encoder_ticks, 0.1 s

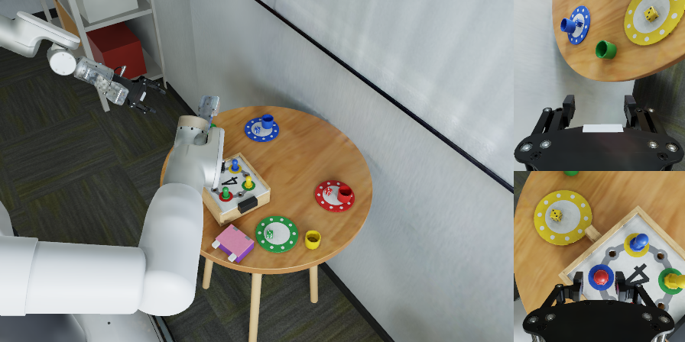R joints 70 19 -86 -78 81 51 -12, 499 46 106, 31 39 -87, 77 -64 -1, 34. L joints -56 83 89 -109 -12 14 -4, 467 325 141, 74 -20 -64, -67 -20 -71, 52. Camera 223 -614 911, 35 56 -75, 86 -51 2
2848,2264,1069,1164,2965,2623,1910,34,1408,2990,3059,808,1915,2209,2002,52

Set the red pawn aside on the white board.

2858,2265,1057,1163,2973,2619,1907,34,1408,2990,3059,808,1915,2209,2002,53
